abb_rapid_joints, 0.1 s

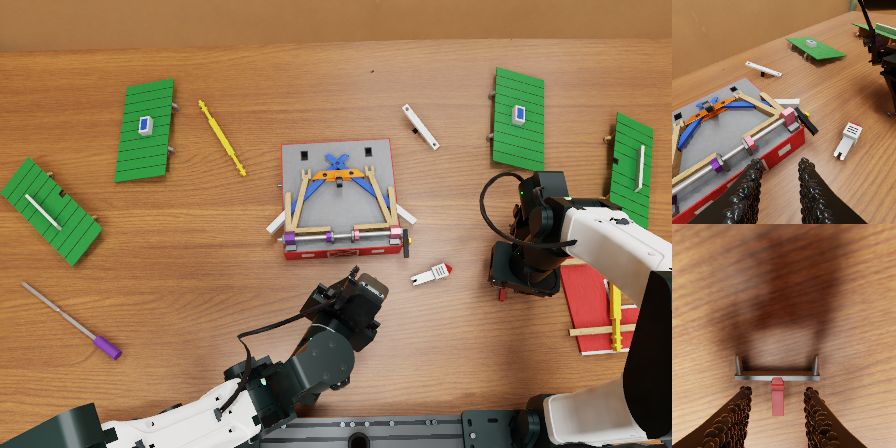R joints -3 97 48 -46 -2 13, 232 -262 22, -11 3 -99, -28 -96 0, 31. L joints -64 78 15 40 -30 -3, 222 -8 133, 81 -49 -33, -56 -82 -16, 23. Camera 67 33 789, 35 0 -94, -2 -100 0
T_ROB_R: MoveAbsJ [-2.8,97.5,47.6,-46.1,-1.9,12.5], vmax, fine, tool0;
T_ROB_R: g_MoveTo 31.1;
T_ROB_L: MoveAbsJ [-63.7,78.2,15.1,39.9,-30.5,-3.0], vmax, fine, tool0;
T_ROB_L: g_MoveTo 22.7;

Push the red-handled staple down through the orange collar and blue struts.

T_ROB_R: MoveAbsJ [-2.2,98.3,45.5,-43.6,-1.9,12.4], vmax, fine, tool0;
T_ROB_R: g_MoveTo 30.2;
T_ROB_L: g_MoveTo 22.4;
